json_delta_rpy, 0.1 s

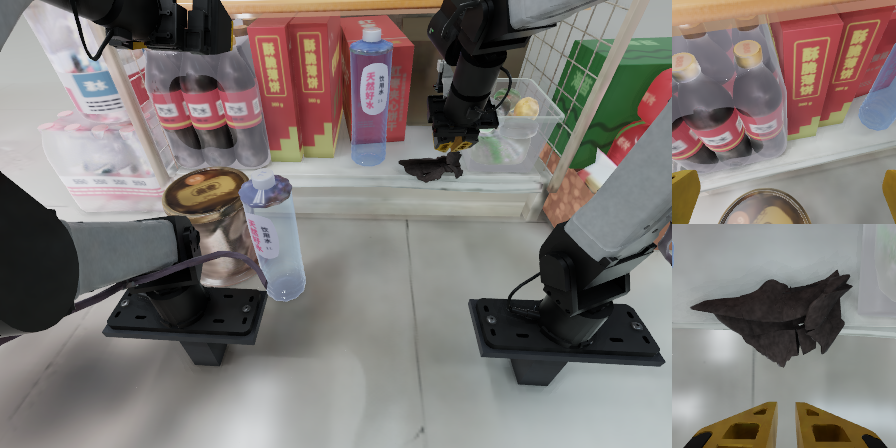R 302 -144 98, 40 0 -92, 3 -100 1, 8. L 235 246 295, 85 -18 -50, -21 -98 0, 93. Camera -264 5 410, 74 8 -67, 8 -100 -4

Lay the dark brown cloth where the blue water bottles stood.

{"right": {"position": {"x": -0.3, "y": 1.3, "z": -0.1}, "rotation": {"roll": -0.8, "pitch": 0.4, "yaw": 4.0}, "grip": 0.16}, "left": {"grip": 1.00}}
